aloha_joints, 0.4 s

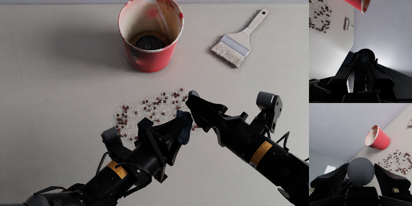R joints 32 57 -21 -33 -21 96, 246 -93 256, 70 67 -23, 11 -43 -90, 74. L joints -73 87 -31 -40 -48 -88, 206 -50 246, 70 -69 -16, 36 16 92, 25. Camera -2 -8 850, 40 1 -92, 0 -100 -1
[-1.271, 1.512, -0.543, -0.700, -0.842, -1.534, 0.25, 0.561, 1.000, -0.371, -0.575, -0.358, 1.672, 0.74]

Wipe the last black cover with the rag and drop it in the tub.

[-0.846, 1.500, -0.524, 0.174, -0.652, -1.876, 0.00, 0.562, 0.959, -0.273, -0.701, -0.340, 1.412, 0.32]
